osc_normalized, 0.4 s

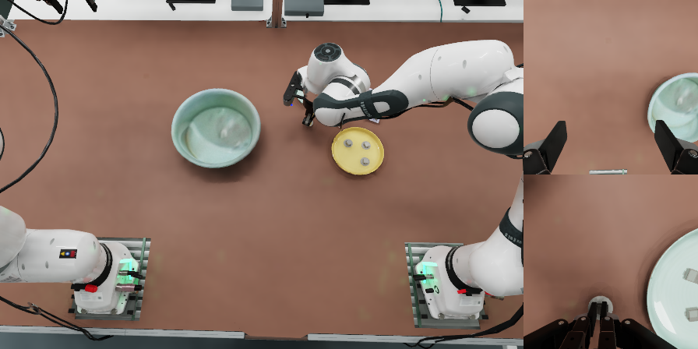R 510 -122 29, 0 1 -100, 92 -38 -1, 10. L 612 523 417, 3 -5 -100, 1 -100 5, 89. Camera -55 37 1038, 33 1 -94, 1 -100 -1

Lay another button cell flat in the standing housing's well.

[0.002, -0.001, 0.000, -0.003, -0.003, 0.001, 0.94, 0.000, 0.000, 0.000, 0.000, 0.000, 0.000, -1.00]
